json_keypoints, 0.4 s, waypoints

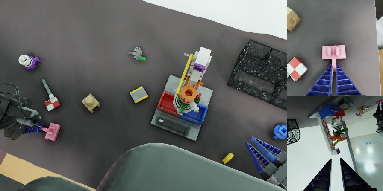R 325 -191 170, 49 85 -17, -82 52 25, 22. L 178 388 12, 6 -57 -82, -100 -10 0, 10. Camera 114 21 892, 30 12 -95, 36 -93 0
{"right": {"points": [266.6, -293.9, 190.6, 342.4, -202.2, 164.7, 308.5, -180.6, 175.1]}, "left": {"points": [170.9, 456.6, 110.3, 162.7, 386.2, 12.3, 192.3, 389.1, 12.3]}}

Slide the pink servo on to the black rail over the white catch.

{"right": {"points": [266.6, -293.9, 190.6, 342.4, -202.1, 164.6, 308.4, -180.5, 175.1]}, "left": {"points": [170.4, 454.4, 137.1, 167.0, 384.6, 39.1, 186.9, 386.5, 39.0]}}
